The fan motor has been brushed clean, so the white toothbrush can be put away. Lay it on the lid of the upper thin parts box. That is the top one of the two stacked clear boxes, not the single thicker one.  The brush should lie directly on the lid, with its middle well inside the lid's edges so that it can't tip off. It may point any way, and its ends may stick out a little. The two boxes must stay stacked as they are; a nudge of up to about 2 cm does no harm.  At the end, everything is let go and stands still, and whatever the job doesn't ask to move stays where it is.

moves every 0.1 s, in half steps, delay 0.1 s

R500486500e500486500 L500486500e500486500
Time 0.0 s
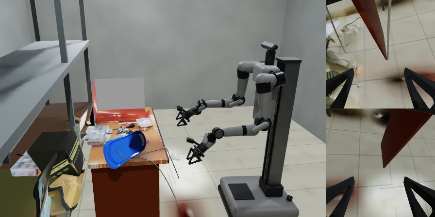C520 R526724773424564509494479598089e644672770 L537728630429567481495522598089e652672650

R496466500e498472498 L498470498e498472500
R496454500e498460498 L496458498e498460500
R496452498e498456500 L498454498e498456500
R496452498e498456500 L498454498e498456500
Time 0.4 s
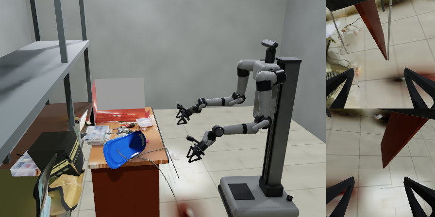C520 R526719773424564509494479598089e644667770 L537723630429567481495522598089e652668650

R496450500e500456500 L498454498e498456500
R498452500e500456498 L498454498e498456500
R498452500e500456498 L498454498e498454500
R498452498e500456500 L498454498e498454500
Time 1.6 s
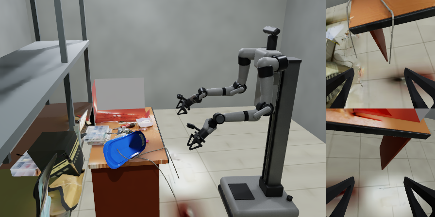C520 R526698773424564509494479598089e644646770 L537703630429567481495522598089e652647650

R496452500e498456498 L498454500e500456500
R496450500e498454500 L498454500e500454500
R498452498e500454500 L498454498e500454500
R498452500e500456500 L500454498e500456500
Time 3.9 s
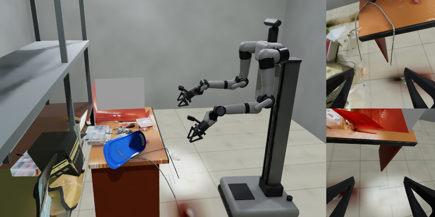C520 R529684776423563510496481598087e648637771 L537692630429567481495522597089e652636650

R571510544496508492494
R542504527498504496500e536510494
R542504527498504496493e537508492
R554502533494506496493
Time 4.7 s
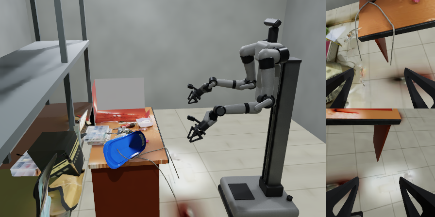C520 R550685791428568513505486599070e667641773 L537692630429567481495522597089e652636650

R565500546496508494500
R547506523496504494500
R545504525496504496493
R552498533496504496493
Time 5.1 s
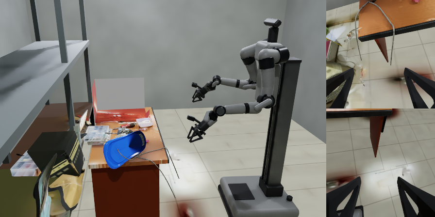C520 R559684798431570515509488599063e674641773 L537692630429567481495522597089e652636650

R565500546496506494500
R545506525496504496500
R543504523496504496493
R550496531496506496493
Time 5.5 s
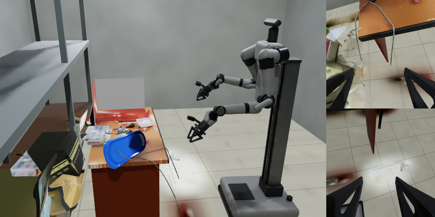C520 R568684805433572517513489599057e680640774 L537692630429567481495522597089e652636650

R565498544496508496500
R543504523496504496500
R543504521494504496493
R550496529494506496493
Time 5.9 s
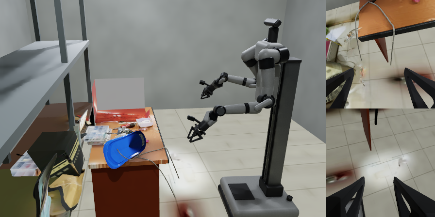C520 R578684812436574517517492598049e687639773 L537692630429567481495522597089e652636650

R566492544496508496500
R545502521494504496500
R547480521492510494492
R558454534489518491492
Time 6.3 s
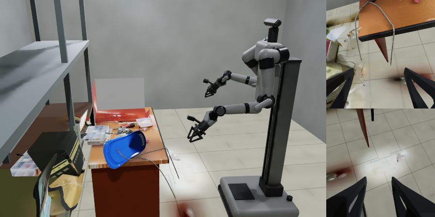C520 R589682819440577519522494597041e690638773 L537692630429567481495522597089e652636650

R558426536487526487489
R545420517483528485493
R508438502488516495500
R488468501498504504500
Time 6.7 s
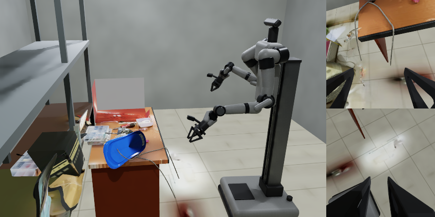C520 R599667826451584523539497592030e688639772 L537692630429567481495522597089e652636650

R494500494
R500504494
R500502496
R500502496
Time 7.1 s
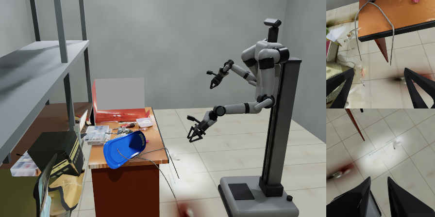C520 R599667825450584523539498592030e686639773 L537692630429567481495522597089e652636650

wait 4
B505501504
B509503509
B514504513
B517505515
B518505516
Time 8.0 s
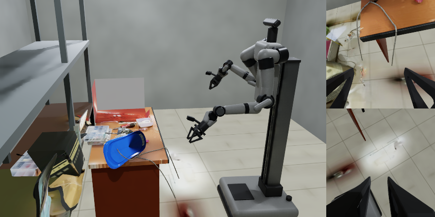C520 R595668823450584521537499593030e683639772 L536692627429567480493522597089e651636649

B519506515
B519506515
B519506515
B518506516
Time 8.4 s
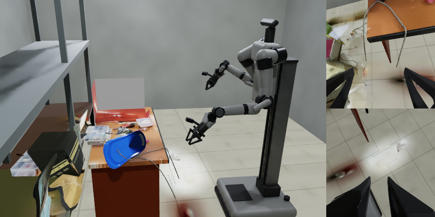C520 R586668818449584520534499594030e676639770 L534692621430567478490522597089e648636646

B518506516
B518505516
B518505515
B518505515
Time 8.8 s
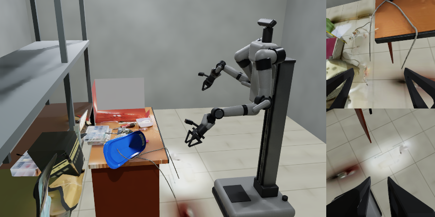C520 R578668813449584518531499595030e670639768 L533692614430567475487522597089e646636644

B518506515
B519506515
B519506516
B519506516
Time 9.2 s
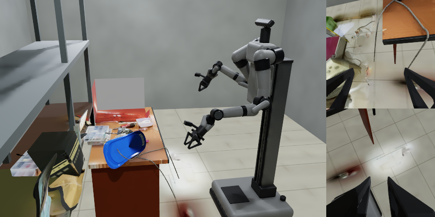C520 R570668808448584516528499596030e663639766 L532692608431567473484522596089e644636641

B519505516
B518505515
B518505515
B518506515
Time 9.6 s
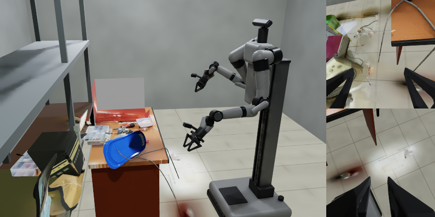C520 R563668803448584514525499597030e657639764 L531692601432567471480522596089e641636638

B518506515
B518506515
B519506515
B519505515
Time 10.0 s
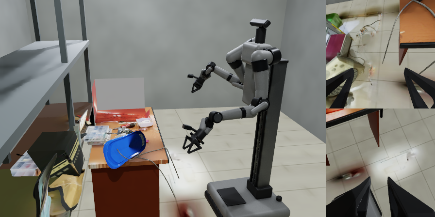C520 R556668798447584513522499598030e651639762 L530692596433567469478522595089e640636636

B519505516
B519505516
B518506516
B518506515
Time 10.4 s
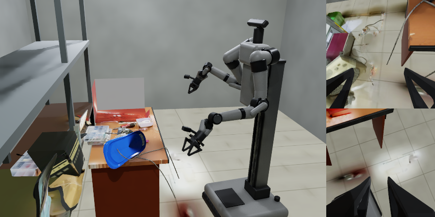C520 R548668792447584511518499598030e644639759 L529692588434567466474522594089e637636632

B518506515
B518505515
B519505515
B518505515
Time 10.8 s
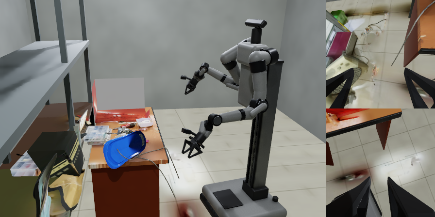C520 R541668786446584509515499599030e638639756 L529692582435567464471522593089e635636629

B519505515
B518506516
B519506516
B519506516
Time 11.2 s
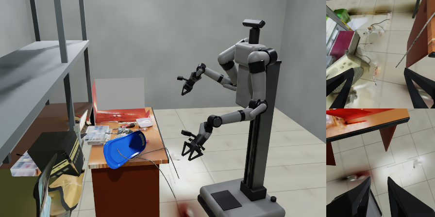C520 R534668780446584507512499599030e632639753 L529692575437567462468522592089e633636626

B519505515
B519505515
B518505515
B518505515
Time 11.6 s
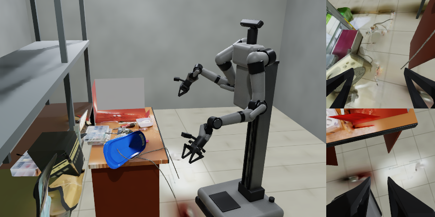C520 R528668774446584506509499600030e627639751 L529692570438567460465522591089e632636624

B518506515
B518506516
B519506516
B519505516
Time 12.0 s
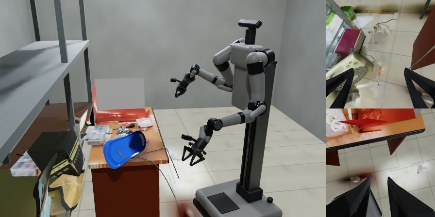C520 R521668766446584504505499600030e621639747 L529692562439567458462522590089e630636620

B519505516
B518505515
B518505515
B518505515
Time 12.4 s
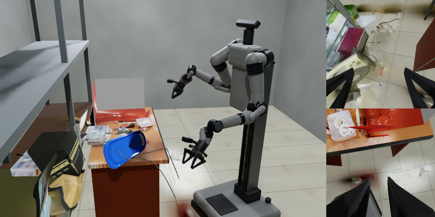C520 R514668760446584502502499600030e615639743 L529692556441567456459522589089e629636617

B519505515
B519505515
B519505515
B519506516
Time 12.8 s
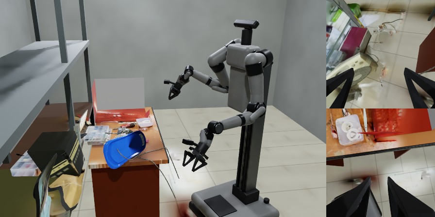C520 R508668753446584500499499600030e609639739 L530692549442567454456522587089e627636614

B518506516
B518506516
B518505515
B518505515
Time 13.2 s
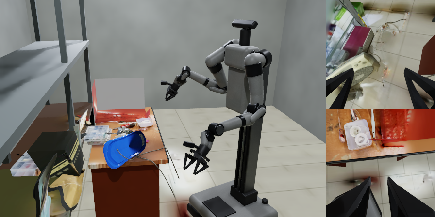C520 R503668745446584498495499600030e604639735 L531692543444567452453522586089e626636610

B519505515
B519505515
B519505516
B519505516
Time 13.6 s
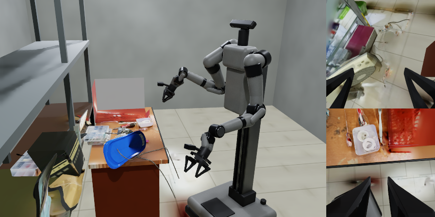C520 R498668739446584497493499600030e599639732 L532692537445567451451522584089e625636607

B518505515
B518505515
B518505515
B519503511
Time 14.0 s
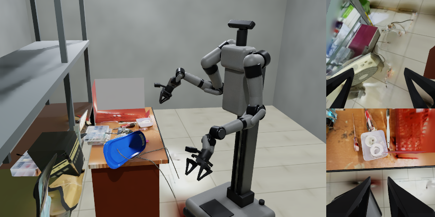C520 R492668730446584495489499599030e594639727 L533692530447567449448522583089e623636604

B519500506
B519498503
B519496501
B519496501
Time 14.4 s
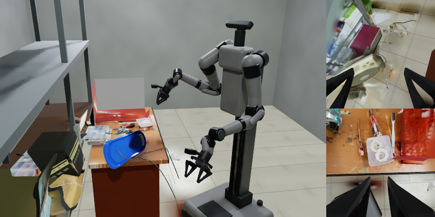C520 R487668726446584494488499599030e589639725 L531692527448567448447522582089e621636602

B519495500
B519496500
B519495500
B519496500
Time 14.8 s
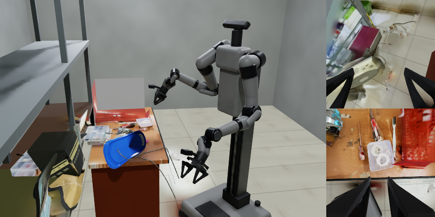C520 R483668725446584494488499599030e585639723 L527692525448567448447522582089e616636600

B519496500
B519496500
B519495500
B519495500
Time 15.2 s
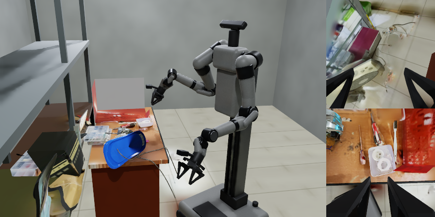C520 R478668723446584494488499599030e579639721 L522692523448567448447522582089e611636598

B519495500
B519496500
B519496500
B518496500
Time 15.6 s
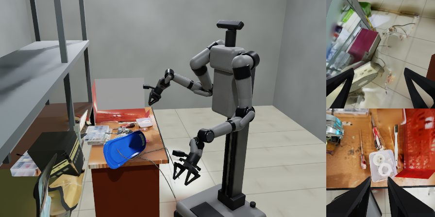C520 R473668722446584494488499599030e575639720 L517692522448567448447522582089e606636597

B518496500
B518495500
B519495500
B519495500
